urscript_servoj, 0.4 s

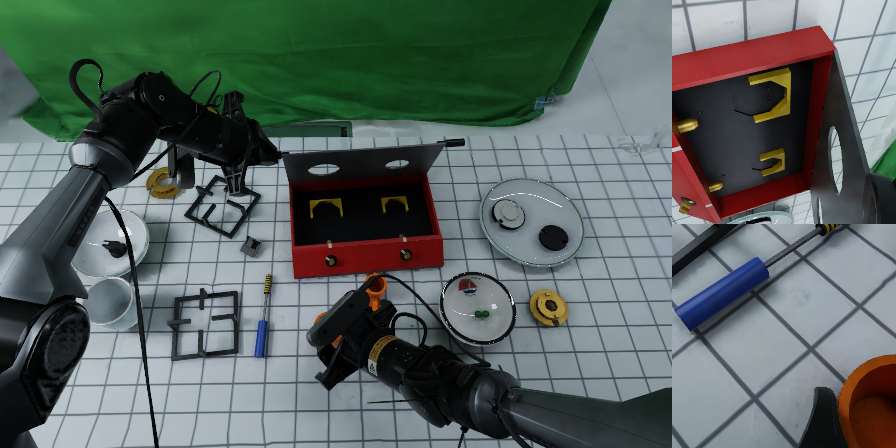R joints 51 107 -42 2 -22 -4, 269 28 32, 47 54 -70, 75 -66 0, 48. L joints -9 119 -107 -27 58 -90, 497 127 158, 34 -47 -81, 94 9 34, 12. Camera 89 18 676, 49 1 -87, 1 -100 0
servoj([0.8959, 1.8750, -0.7359, 0.0370, -0.3786, -0.0777]) # right
rq_move(132) # right
servoj([-0.1589, 2.0841, -1.8649, -0.4719, 1.0099, -1.5743]) # left
rq_move(224) # left

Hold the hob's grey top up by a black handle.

servoj([0.8450, 1.9128, -1.0628, -0.1127, -0.0643, 0.1734]) # right
rq_move(244) # right
rq_move(255) # left
